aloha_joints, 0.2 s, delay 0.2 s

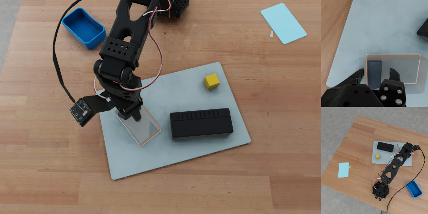R joints 17 51 -44 83 59, 264 -75 21, 0 0 -100, 77 63 0, 38. Camera 413 -6 469, -33 -1 -94, -2 100 -1
[0.299, 0.897, -0.773, 1.452, 1.035, 0.33]

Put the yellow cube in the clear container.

[0.306, 0.780, -0.809, 1.567, 1.032, 0.34]
